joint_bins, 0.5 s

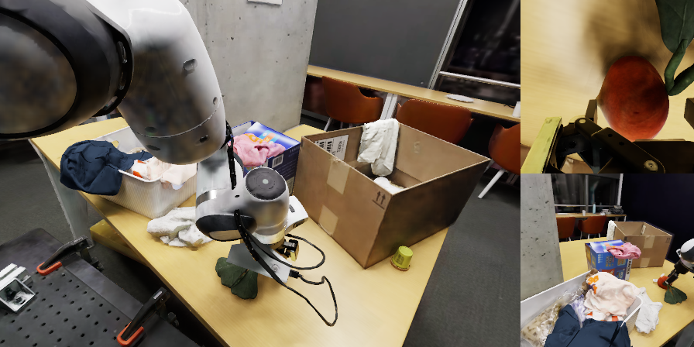R joints -36 54 19 -107 23 177 -64, 646 -202 44, 39 12 -91, -24 97 2, 88. Camera 172 -432 606, 74 44 -51, 54 -84 7

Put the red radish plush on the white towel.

127 128 129 127 123 129 132 254
